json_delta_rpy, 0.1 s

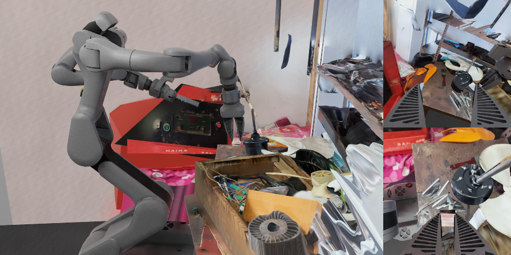R 553 38 156, 14 12 -98, 98 -14 13, 29. L 357 246 241, 93 -3 -36, 10 -94 32, 119. Camera 548 -1765 858, -10 93 -34, 99 11 0

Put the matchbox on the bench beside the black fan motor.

{"right": {"position": {"x": -3.2, "y": 12.1, "z": -6.9}, "rotation": {"roll": 1.1, "pitch": 0.2, "yaw": -1.9}, "grip": 0.21}}
